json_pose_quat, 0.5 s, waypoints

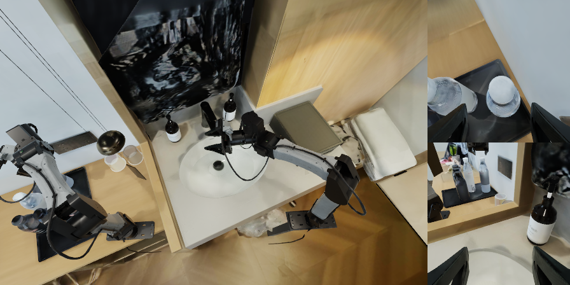R 280 44 176, 6 97 -22, 100 -6 -1, 60. L 217 706 158, 2 72 -69, 100 -5 -2, 59. Camera -102 46 889, 46 -3 -89, -6 -100 0
{"right": {"position": [0.280, 0.044, 0.176], "rotation": [0.429, -0.571, -0.534, -0.452], "gripper": 0.060}, "left": {"position": [0.217, 0.706, 0.158], "rotation": [0.277, -0.671, -0.630, -0.276], "gripper": 0.059}}

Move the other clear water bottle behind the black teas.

{"left": {"position": [0.221, 0.739, 0.110], "rotation": [0.256, -0.681, -0.631, -0.270], "gripper": 0.060}}
